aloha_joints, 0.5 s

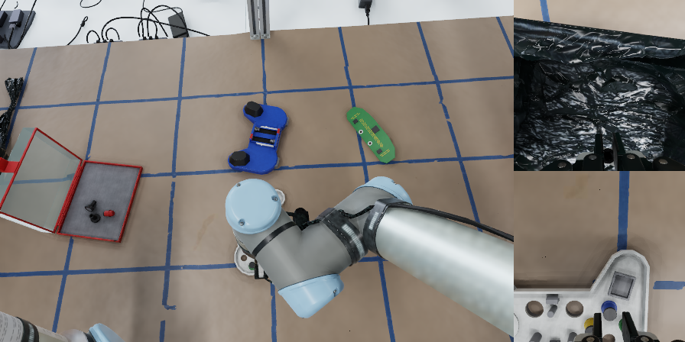R joints 125 -75 120 -135 -90 124, 329 17 60, 0 0 -100, -100 -1 0, 21. L joints -39 -118 -83 -71 93 148, 498 803 149, -8 -2 -100, -99 13 8, 12. Camera 171 -12 823, 42 4 -91, -3 -100 -6
[-0.681, -2.063, -1.456, -1.247, 1.628, 2.577, 0.13, 2.183, -1.311, 2.088, -2.358, -1.571, 2.159, 0.24]

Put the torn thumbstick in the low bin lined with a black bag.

[-0.708, -2.182, -1.530, -1.058, 1.626, 2.551, 0.00, 2.183, -1.311, 2.088, -2.358, -1.571, 2.159, 0.24]
